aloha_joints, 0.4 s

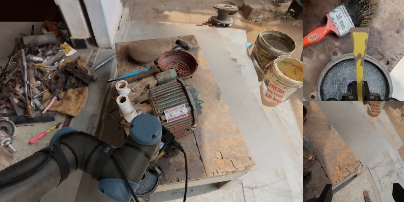R joints -73 -54 -110 -78 83 15, 376 -277 439, 49 1 -87, 1 -100 0, 87. L joints -91 -78 -142 -51 90 17, 304 79 70, 0 -2 -100, -32 -95 2, 10. Camera 137 -13 781, 51 23 -83, 42 -91 0
[-1.594, -1.366, -2.483, -0.885, 1.579, 0.301, 0.11, -1.269, -0.946, -1.923, -1.362, 1.455, 0.253, 1.00]

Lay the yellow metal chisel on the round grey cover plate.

[-1.561, -1.309, -2.568, -0.855, 1.596, 0.316, 0.01, -1.269, -0.946, -1.923, -1.362, 1.455, 0.253, 1.00]
